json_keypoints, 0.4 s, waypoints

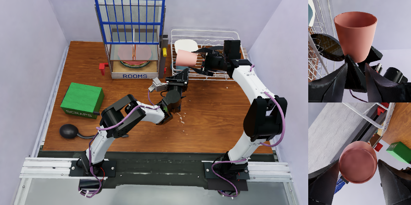R 466 -144 221, 58 56 -59, -77 14 -62, 67. L 402 -101 209, 99 -10 14, -14 9 99, 30. Camera -168 68 934, 49 -3 -87, 1 -100 5
{"right": {"points": [396.6, -211.4, 291.7, 499.3, -149.8, 247.6, 432.4, -137.7, 193.9]}, "left": {"points": [283.9, -89.9, 192.1, 398.8, -99.2, 233.9, 405.5, -103.5, 184.8]}}

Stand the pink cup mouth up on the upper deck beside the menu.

{"right": {"points": [396.8, -211.8, 292.0, 483.7, -146.5, 236.4, 448.8, -140.5, 207.6]}, "left": {"points": [281.8, -89.2, 190.1, 396.8, -100.0, 231.4, 403.3, -104.0, 181.7]}}
